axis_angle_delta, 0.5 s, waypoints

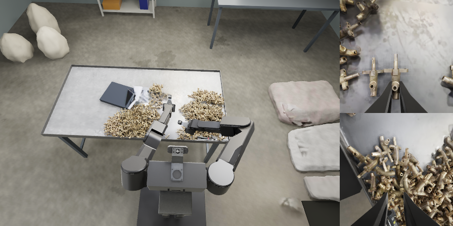R 431 -93 103, 26 15 -96, 93 -30 20, 21. L 664 64 34, 56 -2 -83, -5 -100 -1, 10. Camera -194 29 1373, 52 2 -86, 5 -100 1

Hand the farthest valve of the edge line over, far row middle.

right position: 0.0 0.0 0.0; gripper: 2.2
left position: 0.0 -0.7 -1.1; rotation: 0.99 0.13 0.00 0.3; gripper: 0.0
